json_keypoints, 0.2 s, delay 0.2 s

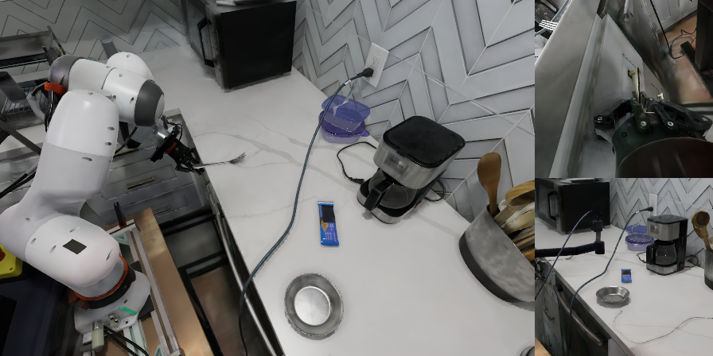R 373 336 -147, 39 -72 -57, -77 9 -63, 12. Camera 229 -419 651, 35 55 -76, 84 -54 0
{"arm": {"points": [326.5, 422.8, -78.2, 385.6, 335.0, -137.0, 360.9, 337.8, -157.2]}}

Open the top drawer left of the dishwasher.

{"arm": {"points": [297.4, 423.9, -79.2, 350.5, 335.9, -141.9, 335.1, 337.7, -154.4]}}
